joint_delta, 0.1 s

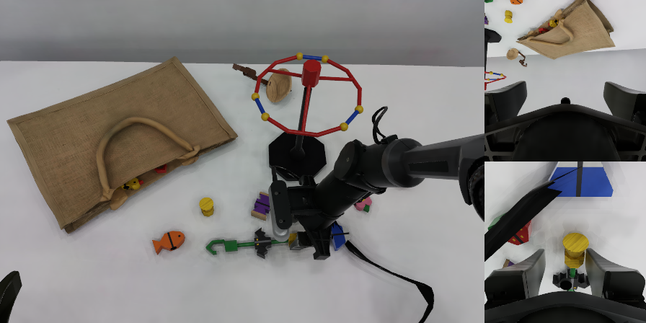R joints 21 124 -60 40 30 -105, 288 -69 25, -3 34 -94, -99 -13 -2, 45. L joints -3 -2 -27 -1 63 5, 112 299 301, 86 -5 -51, 7 100 3, 99. Camera 4 1 698, 54 4 -84, 3 -100 -2

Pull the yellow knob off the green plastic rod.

R501516507514492485499
